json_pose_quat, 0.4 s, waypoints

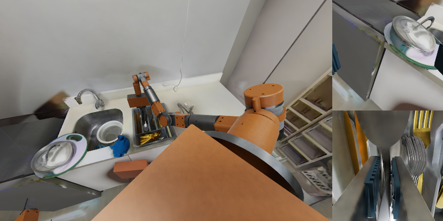R 596 -327 103, 2 0 -100, -56 -83 -1, 10. L 467 383 146, 93 -1 -36, 9 -96 27, 88. Base. Head -45 48. Camera 41 -42 755, 48 -47 -74, -71 -71 -1
{"right": {"position": [0.596, -0.327, 0.103], "rotation": [0.001, -0.956, 0.294, -0.010], "gripper": 0.010}, "left": {"position": [0.467, 0.383, 0.146], "rotation": [0.087, 0.817, 0.117, 0.557], "gripper": 0.088}, "base": [0.000, 0.000, 0.000], "head": [-0.786, 0.838]}

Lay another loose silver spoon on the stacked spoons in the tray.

{"right": {"position": [0.595, -0.327, 0.073], "rotation": [-0.002, -0.955, 0.295, -0.008], "gripper": 0.022}, "base": [0.000, 0.000, 0.002]}
